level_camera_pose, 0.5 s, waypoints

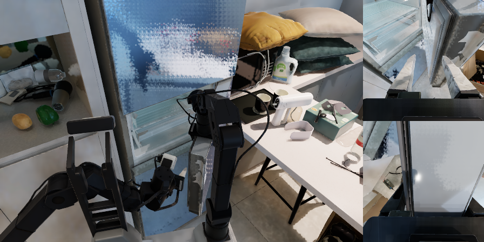R 89 705 734, 7 97 24, 96 0 -28, 74. L -15 712 605, 36 27 89, 92 1 -38, 51. Camera 709, 0 63 77, 100 0 0
R522676433507597524596500472074 L496678401536527589592501462051

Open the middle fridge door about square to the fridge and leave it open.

R542675428509597524599494487074 L497678401537526589592500462052
